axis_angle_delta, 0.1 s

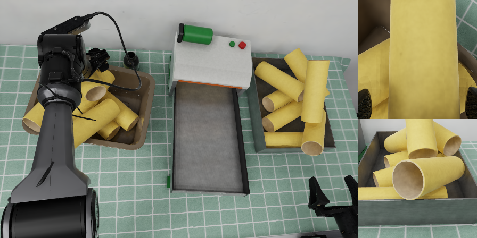R 178 -296 145, 96 -4 -28, -3 -100 2, 100. L 475 322 147, 33 5 -94, 49 -86 13, 74. Camera 156 206 733, 31 -19 -93, -7 -98 17

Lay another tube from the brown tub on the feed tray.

right position: 0.0 0.0 0.0
left position: 0.0 -0.5 -0.9; rotation: -0.46 0.88 -0.05 0.6; gripper: 7.4
